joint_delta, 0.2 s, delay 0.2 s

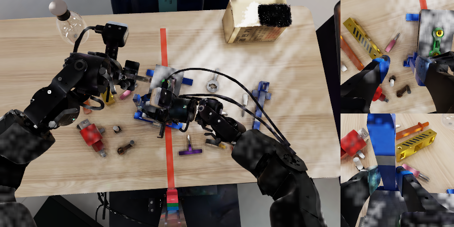R joints 39 14 -70 45 22 32 20, 330 71 106, 26 90 -35, 96 -27 1, 18. L joints -63 -35 66 86 -64 30 72, 385 99 207, 38 -12 -92, -27 -96 1, 34. Camera 154 1 750, 22 -2 -98, -5 -100 1

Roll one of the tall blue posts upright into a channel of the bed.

R504497500493500501501482 L500500500500500500500499
